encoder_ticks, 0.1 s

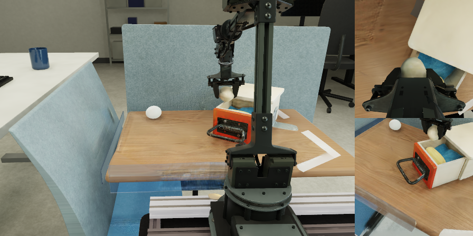R joints 1 16 3 -8 57 11, 385 -17 116, 21 -10 -97, -14 -99 7, 41. Camera -373 133 349, 93 -2 -38, -2 -100 0
2055,2227,2083,1960,2691,2170,41

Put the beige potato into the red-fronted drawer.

1999,2192,2135,1958,2648,2138,0
